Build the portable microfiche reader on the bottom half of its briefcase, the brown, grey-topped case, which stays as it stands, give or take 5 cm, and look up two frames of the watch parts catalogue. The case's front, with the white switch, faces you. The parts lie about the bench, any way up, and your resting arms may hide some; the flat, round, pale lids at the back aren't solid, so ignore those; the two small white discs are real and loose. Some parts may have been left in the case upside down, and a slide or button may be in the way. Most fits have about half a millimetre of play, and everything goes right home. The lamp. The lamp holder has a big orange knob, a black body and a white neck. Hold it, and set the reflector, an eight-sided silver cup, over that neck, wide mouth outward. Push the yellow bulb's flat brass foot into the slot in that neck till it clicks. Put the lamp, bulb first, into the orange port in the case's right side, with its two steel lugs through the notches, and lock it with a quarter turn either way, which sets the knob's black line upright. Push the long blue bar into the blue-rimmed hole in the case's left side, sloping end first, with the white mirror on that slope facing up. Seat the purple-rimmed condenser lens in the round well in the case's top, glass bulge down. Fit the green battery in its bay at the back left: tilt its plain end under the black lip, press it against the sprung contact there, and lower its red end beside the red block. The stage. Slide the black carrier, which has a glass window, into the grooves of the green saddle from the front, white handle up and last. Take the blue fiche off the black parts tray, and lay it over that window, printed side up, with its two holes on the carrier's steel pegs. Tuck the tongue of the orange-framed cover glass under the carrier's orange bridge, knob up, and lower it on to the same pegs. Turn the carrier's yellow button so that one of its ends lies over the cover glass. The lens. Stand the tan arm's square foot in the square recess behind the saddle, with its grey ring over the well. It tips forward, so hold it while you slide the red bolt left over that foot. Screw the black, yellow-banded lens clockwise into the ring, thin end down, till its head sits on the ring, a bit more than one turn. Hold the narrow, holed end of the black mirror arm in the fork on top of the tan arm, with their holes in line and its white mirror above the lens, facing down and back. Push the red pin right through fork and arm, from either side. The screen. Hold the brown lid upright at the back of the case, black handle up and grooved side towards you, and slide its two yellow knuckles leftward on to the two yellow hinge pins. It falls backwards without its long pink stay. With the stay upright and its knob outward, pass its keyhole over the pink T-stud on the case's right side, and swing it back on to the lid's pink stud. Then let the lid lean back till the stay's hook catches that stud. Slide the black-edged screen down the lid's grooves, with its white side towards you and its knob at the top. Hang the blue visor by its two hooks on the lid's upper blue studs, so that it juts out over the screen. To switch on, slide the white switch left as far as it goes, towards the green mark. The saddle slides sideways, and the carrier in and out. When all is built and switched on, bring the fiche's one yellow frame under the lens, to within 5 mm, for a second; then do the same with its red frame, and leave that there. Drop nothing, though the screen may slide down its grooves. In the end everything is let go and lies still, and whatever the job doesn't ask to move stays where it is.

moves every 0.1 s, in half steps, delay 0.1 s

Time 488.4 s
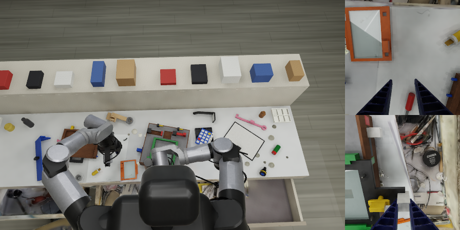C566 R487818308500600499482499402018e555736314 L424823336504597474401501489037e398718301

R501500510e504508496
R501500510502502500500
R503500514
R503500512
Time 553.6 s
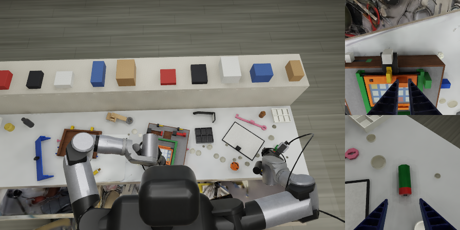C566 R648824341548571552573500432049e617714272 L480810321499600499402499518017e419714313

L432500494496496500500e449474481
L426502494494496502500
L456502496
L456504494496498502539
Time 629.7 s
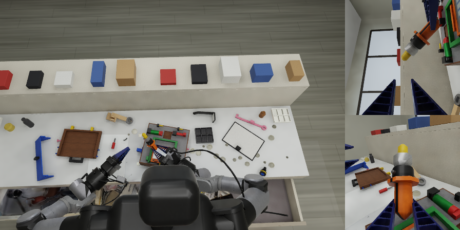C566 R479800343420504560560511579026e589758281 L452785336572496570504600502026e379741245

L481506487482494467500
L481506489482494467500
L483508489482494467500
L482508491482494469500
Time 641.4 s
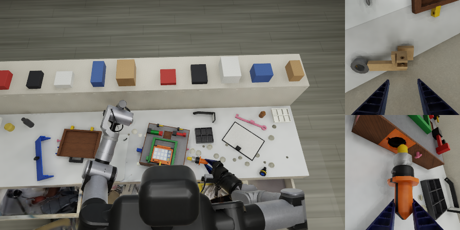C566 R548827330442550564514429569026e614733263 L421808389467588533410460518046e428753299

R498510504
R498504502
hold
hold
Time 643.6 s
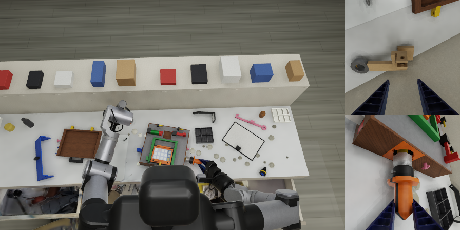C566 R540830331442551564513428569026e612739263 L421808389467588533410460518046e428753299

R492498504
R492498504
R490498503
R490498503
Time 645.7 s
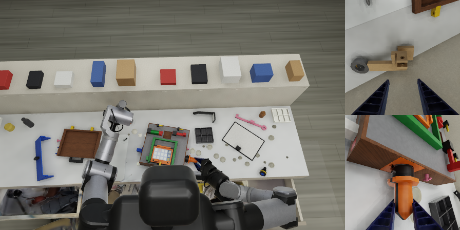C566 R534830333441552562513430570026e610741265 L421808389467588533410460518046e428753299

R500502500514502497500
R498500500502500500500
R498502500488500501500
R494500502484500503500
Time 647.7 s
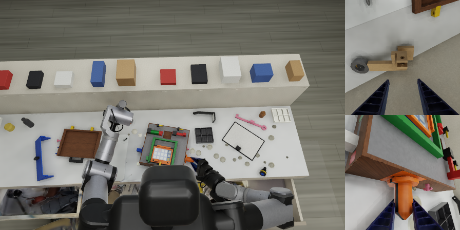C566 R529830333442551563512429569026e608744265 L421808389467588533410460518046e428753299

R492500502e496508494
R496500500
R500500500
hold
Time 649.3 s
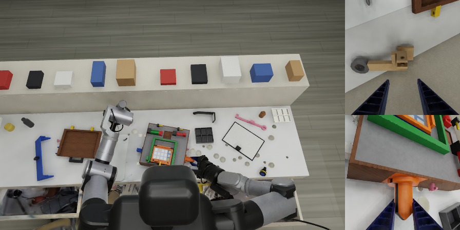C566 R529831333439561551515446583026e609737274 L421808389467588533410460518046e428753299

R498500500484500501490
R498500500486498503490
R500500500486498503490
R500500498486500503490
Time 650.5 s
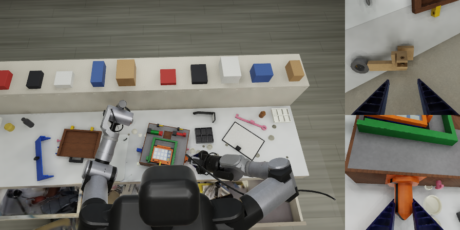C566 R529831333436571529518477596026e606725290 L421808389467588533410460518046e428753299

R500500498486500503490
R500500498484500503490
R500500498484500501490
R500500500486498501490
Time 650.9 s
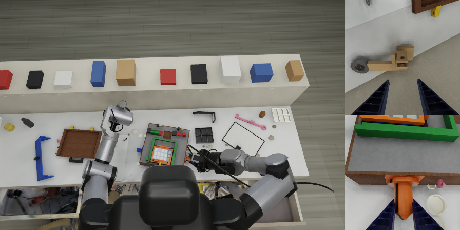C566 R529831333434572521519489598026e604722293 L421808389467588533410460518046e428753299

R500502498486498503490
R500502498486500503490
R500500498492500502490
hold
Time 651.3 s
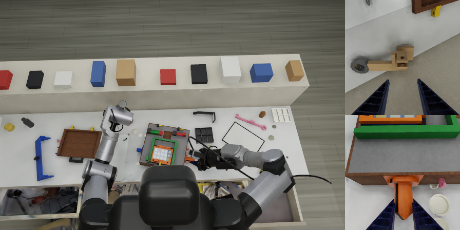C566 R529831333433573514518498598026e601721297 L421808389467588533410460518046e428753299

hold
hold
R500500498498500500514
R500500498498500500514
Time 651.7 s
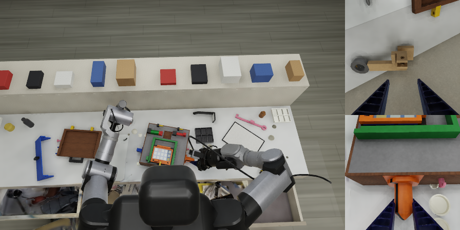C566 R529831332433573513518499598027e601721297 L421808389467588533410460518046e428753299

R500502500500500500510
hold
hold
hold
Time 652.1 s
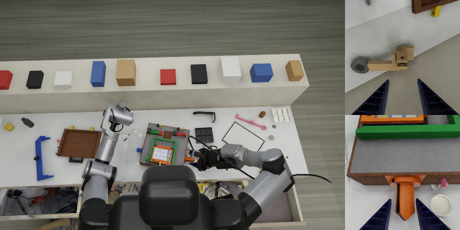C566 R528831332433573513518499598038e601721297 L421808389467588533410460518046e428753299

hold
R500500502514500497500
R500500502528500494500
R498498494532500496500
R496498494532500496500
R498498496532500496500
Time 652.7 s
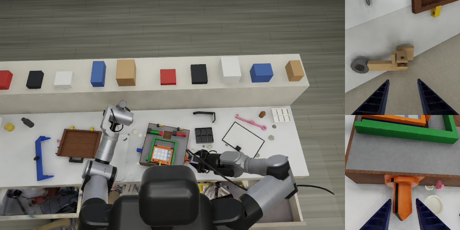C566 R529831333436571528517478596039e605725290 L421808389467588533410460518046e428753299

R496498496532500496500
R500500498532502494500
R500500496532502494500
R498498496534500496500
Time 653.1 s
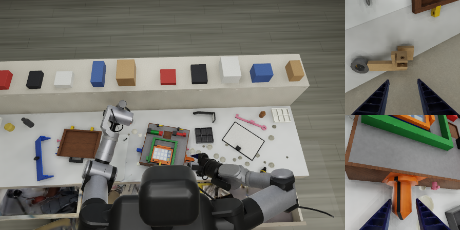C566 R529831334439565545515454587039e609733279 L421808389467588533410460518046e428753299

R500500496534500496500
R502502498532502494500
R504502500532502494500
R502502498518502497461e491532449
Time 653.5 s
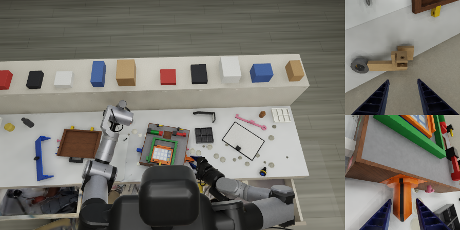C566 R528830334441554560512432572039e609743266 L421808389467588533410460518046e428753299

R506506498502502500461e497512474
R504500500498500500475
R504500502500500498475
R502500502502500500475
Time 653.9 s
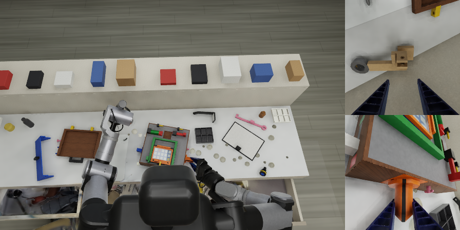C566 R528830333442551563512429569026e608746261 L421808389467588533410460518046e428753299

hold
hold
hold
hold
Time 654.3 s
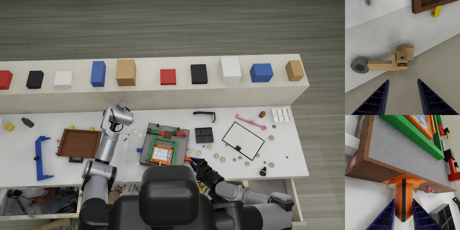C566 R528830333441551563512429569026e608746261 L421808389467588533410460518046e428753299

R502500500494500500490
R500500498488500501490
R500500498486500503490
R500500498486500503490
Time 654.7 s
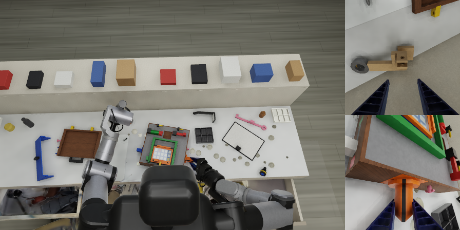C566 R528830333441554560513433573026e608744264 L421808389467588533410460518046e428753299

R500500498486498501490
R500500498486498501490
R500500498486500501490
R500500498486500503490
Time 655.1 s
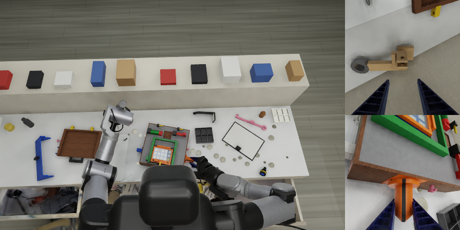C566 R528830333440559554514442580026e609740270 L421808389467588533410460518046e428753299

R500502498486498503490
R500502498486498501490
R500502498486500501490
R500500498486500503490
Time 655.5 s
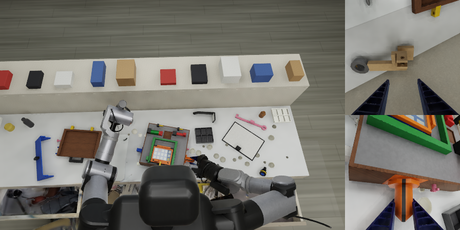C566 R528830333439563548515450585026e610736275 L421808389467588533410460518046e428753299

R500502498486500503490
R500502498486498501490
R500502496486498501490
R500502498486500503490
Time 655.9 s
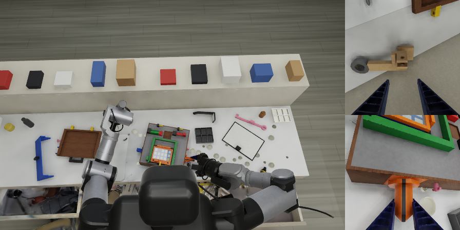C566 R528830333438567541516461590026e609731281 L421808389467588533410460518046e428753299

R500502496486500503490
R500502496486498501490
R500502496486498501490
R500502496486500503490
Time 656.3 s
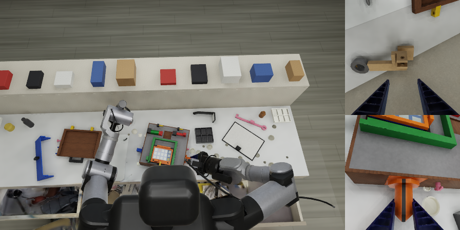C566 R528830333436570533517470594026e607727286 L421808389467588533410460518046e428753299

R500502496484500503490
R500502496484498501490
R500502496486498501490
R500504496486498501490
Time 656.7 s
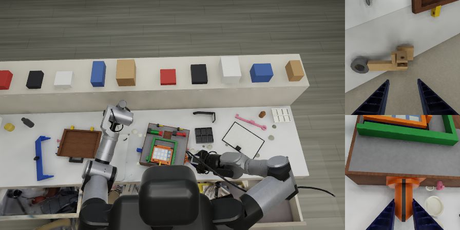C566 R528830333435572526518481597026e605724291 L421808389467588533410460518046e428753299

R500504496486500503490
R500502496486500503490
R500502496484498501490
R500502496484498501490
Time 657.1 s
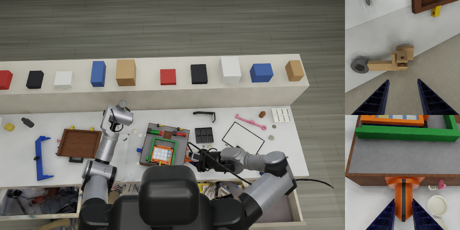C566 R528830333434572518518492598026e602721295 L421808389467588533410460518046e428753299

R500504496486498501490
R500504494486500503490
R500502496492500502490
R500502496
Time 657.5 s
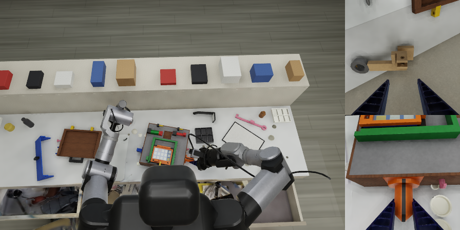C566 R528830332432573511518502598026e600720299 L421808389467588533410460518046e428753299

R500502494
R500504494
R500504496
R500502496
R500502496
R500502496
R500502496
R500502496
R500502496498500500514
R500502496498500500514
R500502498500498500511
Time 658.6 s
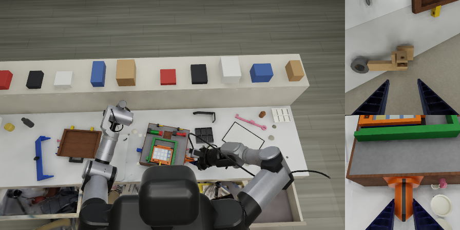C566 R529831332433573511518503598032e599720299 L421808389467588533410460518046e428753299

R496496502
R498498502
hold
hold
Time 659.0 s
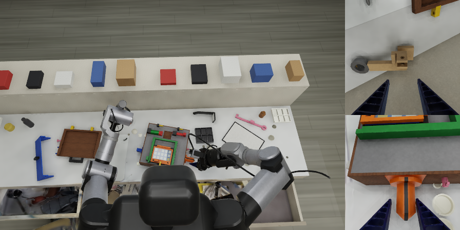C566 R528831332432573510518503598038e599720299 L421808389467588533410460518046e428753299

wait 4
L500502502
L498506502
L498510502
L498512502
L498512502
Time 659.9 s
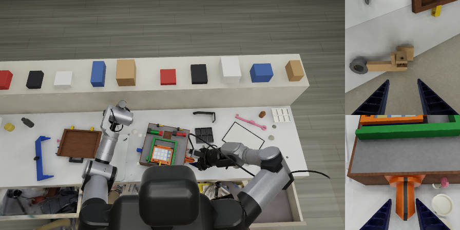C566 R529831332432573510518503598038e599720299 L420809389467588534410460518046e428753299

L498510502
L500510504
L500510504
L502508502
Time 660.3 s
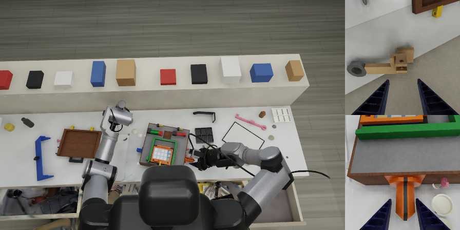C566 R529831332432573510518503598038e599720299 L419811390467588533410460518046e428752299

L500508502502502500500
L500508504e492498500
L498512500e492496502
L496510502
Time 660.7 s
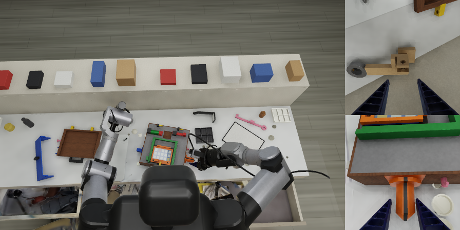C566 R529831332432573510518503598038e599720299 L419812390468588534410460518046e427752299

L498510504
L498510504
L500510502
L500510502
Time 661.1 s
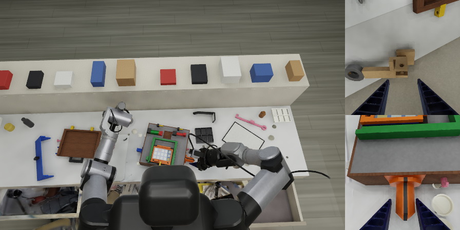C566 R529831332432573510518503598038e599720299 L418814391467588534410460518046e427752300

L500510504
L500510504
L502510504
L502510502
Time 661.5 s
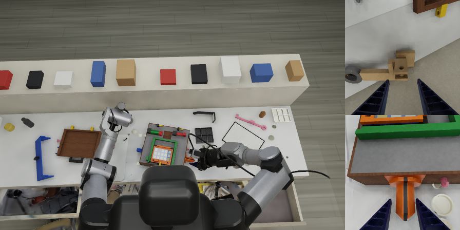C566 R529831332432573510518503598038e599720299 L418816392467588534410460518046e427752300

L500510502
L500510504
L500510504
L500510504
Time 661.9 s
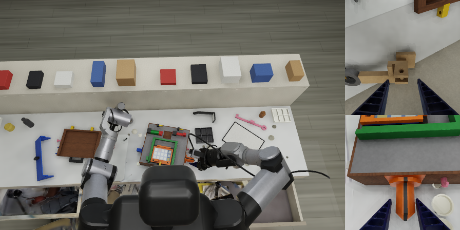C566 R529831332432573510518503598038e599720299 L417818392467588534410460518046e428751301

L500510502
L502506500
L504502500
L504500500
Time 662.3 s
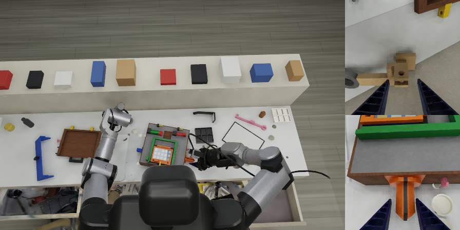C566 R529831332432573510518503598038e599720299 L416819393467588534410460518046e428751301

L504500500
L504502500
hold
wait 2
L500500500500500500460
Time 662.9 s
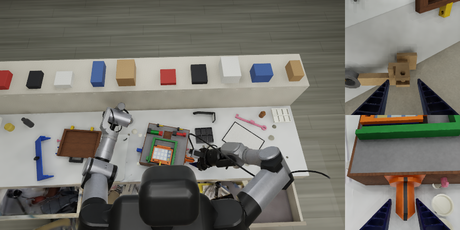C566 R529831332432573510518503598038e599720299 L417819393468588534410460518046e429751301

L500500500500500500460
L500500500500500500468
L500500500500500500480
L500500500500500500480
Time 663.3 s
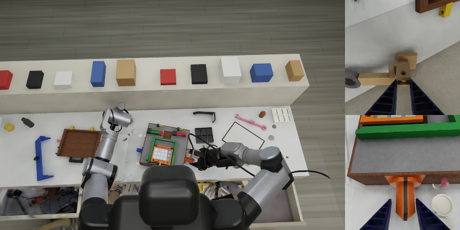C566 R529831332432573510518503598038e600720299 L417819393468588534410460518021e429751301

L500500500500500500480
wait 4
R514482499
R530464496
R534456502504494496500
R528456506508486494500
